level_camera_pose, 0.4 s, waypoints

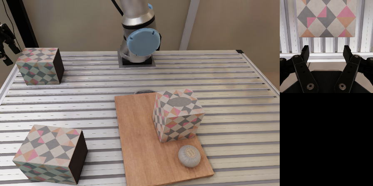R -441 415 583, 26 97 3, 10 0 -99, 71. Camera 512, 4 70 71, 100 -6 0
R390604396526597503510500401071

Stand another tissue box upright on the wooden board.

R397613399526597499497500400071
